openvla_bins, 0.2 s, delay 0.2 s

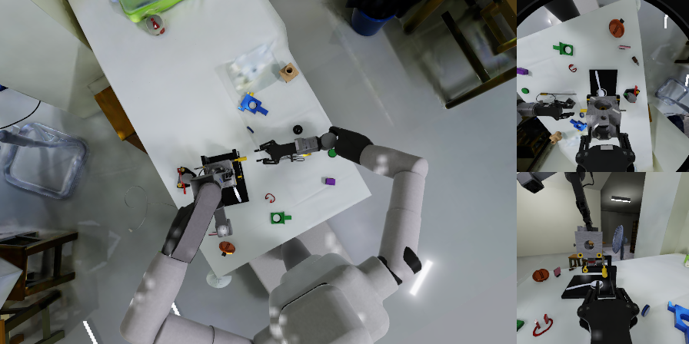R 2 -60 1207, -98 20 -1, -20 -98 6, 28. L -129 10 1069, -2 -18 98, -98 22 2, 56. Camera 1318, -1 -5 -100

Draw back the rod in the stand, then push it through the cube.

128 128 128 128 128 128 98 128 124 130 129 127 130 54
